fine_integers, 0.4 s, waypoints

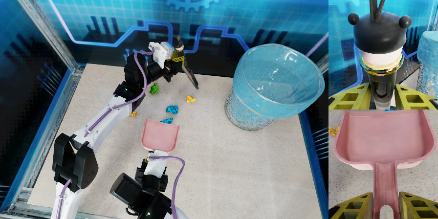R 282 50 123, 73 5 -68, -7 -99 -14, 24. L 638 5 274, 70 -71 1, -71 -70 4, 23. Camera 174 -8 763, 45 7 -89, 13 -99 -1
28167,4993,12350,-27814,1830,-12018,2434,63809,500,27440,17462,-6923,17354,2281

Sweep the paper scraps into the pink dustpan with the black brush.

25470,5999,6294,-28423,1179,-12612,0,64008,-2552,24434,17373,-6969,17243,0
